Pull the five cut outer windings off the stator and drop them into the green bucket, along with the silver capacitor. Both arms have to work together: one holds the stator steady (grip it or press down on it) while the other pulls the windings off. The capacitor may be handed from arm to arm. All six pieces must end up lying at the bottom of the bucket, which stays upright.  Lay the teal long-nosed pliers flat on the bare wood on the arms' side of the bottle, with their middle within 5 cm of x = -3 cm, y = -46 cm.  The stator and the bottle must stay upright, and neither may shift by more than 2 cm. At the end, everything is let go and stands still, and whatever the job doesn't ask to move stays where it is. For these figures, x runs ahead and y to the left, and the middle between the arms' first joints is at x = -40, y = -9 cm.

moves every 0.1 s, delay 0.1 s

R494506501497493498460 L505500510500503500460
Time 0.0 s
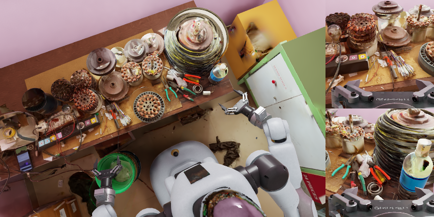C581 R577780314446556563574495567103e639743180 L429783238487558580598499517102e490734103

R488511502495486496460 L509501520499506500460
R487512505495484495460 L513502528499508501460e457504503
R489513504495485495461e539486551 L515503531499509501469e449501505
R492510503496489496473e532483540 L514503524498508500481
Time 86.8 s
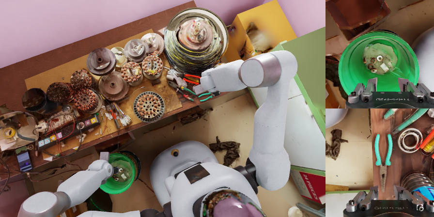C581 R571805326527596511465499594029e575647302 L427832213499600491600501499040e403672195

hold
hold
hold
hold
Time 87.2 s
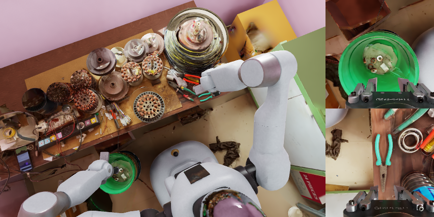C581 R572805325527596511465499594029e574647302 L427832213499600491600501499040e403672195

hold
hold
hold
hold
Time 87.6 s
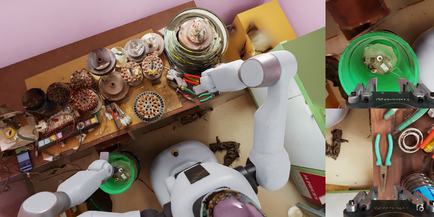C581 R572805325527596511465499594029e574647302 L427832213499600491600501499040e403672195

done
